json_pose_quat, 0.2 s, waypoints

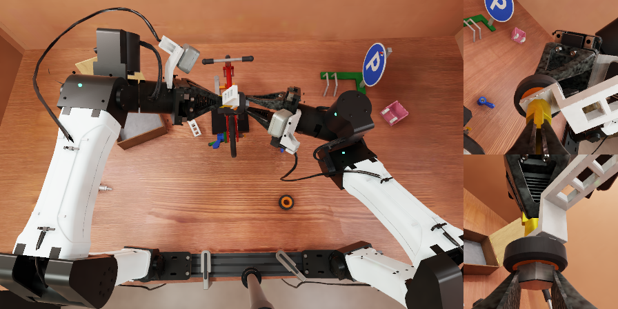R 323 -6 317, 31 95 4, 61 -23 76, 23. L 318 58 339, 12 -93 -36, -73 -33 60, 5. Camera 60 23 786, 32 2 -95, -1 -100 -2
{"right": {"position": [0.323, -0.006, 0.317], "rotation": [0.144, -0.339, -0.603, -0.707], "gripper": 0.023}, "left": {"position": [0.318, 0.058, 0.339], "rotation": [0.498, 0.768, -0.298, 0.270], "gripper": 0.005}}

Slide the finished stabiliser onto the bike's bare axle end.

{"right": {"position": [0.322, -0.006, 0.317], "rotation": [0.146, -0.337, -0.604, -0.707], "gripper": 0.004}, "left": {"gripper": 0.022}}
